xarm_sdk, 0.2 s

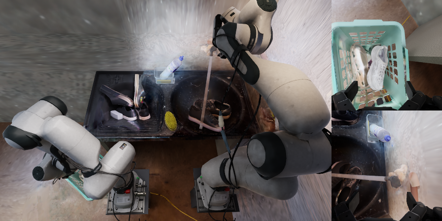R 551 -264 384, 47 13 -87, 88 -10 46, 89. L 128 618 -244, 32 -9 -94, 69 -66 30, 89. Camera -184 17 1000, 51 0 -86, -2 -100 -1
right.set_servo_cartesian([551.0, -264.2, 384.5, 152.2, -9.3, 88.5])
right.set_gripper_position(850)
left.set_servo_cartesian([127.6, 617.6, -243.5, 162.5, -8.2, 49.1])
left.set_gripper_position(850)

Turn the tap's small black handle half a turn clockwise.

right.set_servo_cartesian([589.9, -267.4, 386.6, 154.3, -7.9, 88.2])
left.set_servo_cartesian([127.6, 617.6, -243.5, 162.5, -8.2, 49.0])
